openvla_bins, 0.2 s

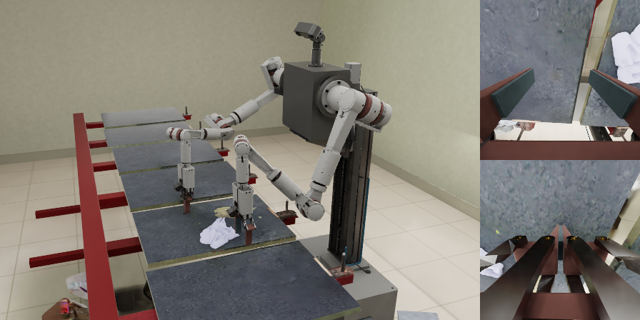R -221 206 1901, -2 96 29, -52 -26 82, 0. L 11 264 1529, 1 94 33, -38 -30 87, 78. Camera 861, 0 -94 -34

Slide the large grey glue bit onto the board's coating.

128 128 128 127 126 125 0 128 128 128 128 128 128 255
